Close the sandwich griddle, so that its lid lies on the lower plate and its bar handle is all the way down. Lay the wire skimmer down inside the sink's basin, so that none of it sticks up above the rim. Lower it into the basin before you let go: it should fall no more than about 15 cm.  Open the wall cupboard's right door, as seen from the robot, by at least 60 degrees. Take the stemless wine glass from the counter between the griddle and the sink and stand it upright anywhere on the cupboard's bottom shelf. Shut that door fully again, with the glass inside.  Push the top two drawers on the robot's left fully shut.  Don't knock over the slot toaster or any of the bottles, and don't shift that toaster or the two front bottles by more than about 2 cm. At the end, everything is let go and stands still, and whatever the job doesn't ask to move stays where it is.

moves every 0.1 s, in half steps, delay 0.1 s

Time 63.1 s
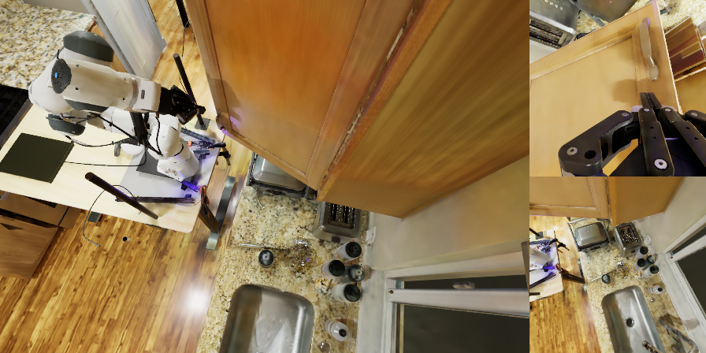C567 R453660369564570531460496591000e328686395

R525484494493494493500
R523484495495496491500
R523484495495496491500
R520488497497496495500
R514492500
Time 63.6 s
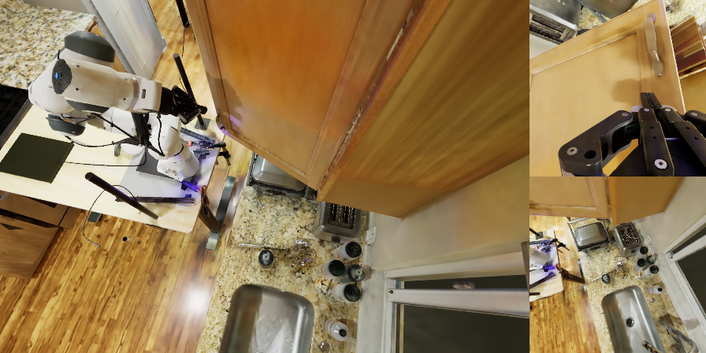C567 R455659368565569531459499591000e328686394

R508494502
R503496501
hold
hold
hold
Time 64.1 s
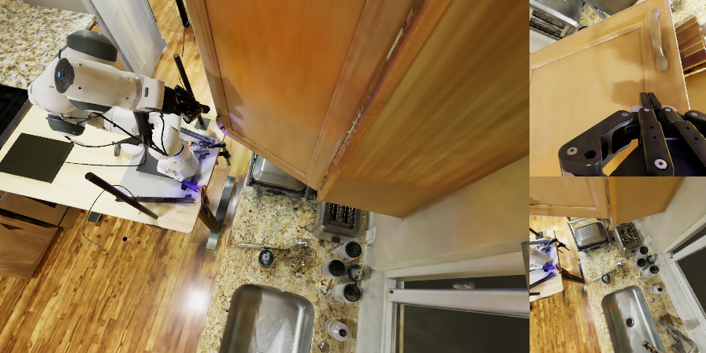C567 R457658368565569531457500590000e329684393

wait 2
R498502504
R498502504
R498502504
R498502504
R498502504
R498502504
R498502501
R498504501
R498504501
R498504501
R498504501
R507504519
R519504538500502500500
R528502553499504498500
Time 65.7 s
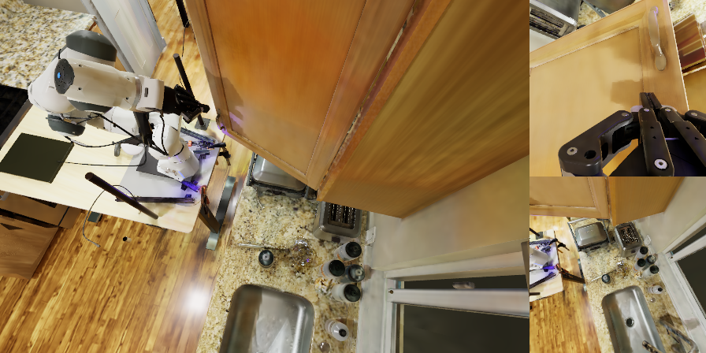C567 R457658370565569532456499590000e329684394

R535500561499508498500
R545500569499512498500
R553500573499514498500
R547502560499512498500
R553502563501512497500
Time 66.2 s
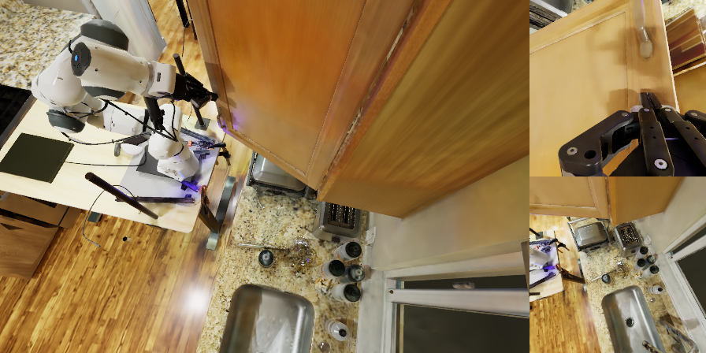C567 R464658383566569530458500591000e329684397

R561500564502512499500
R568500568502512499500
R557498554502510499500
R563498553500510500500
R570498553502510499500
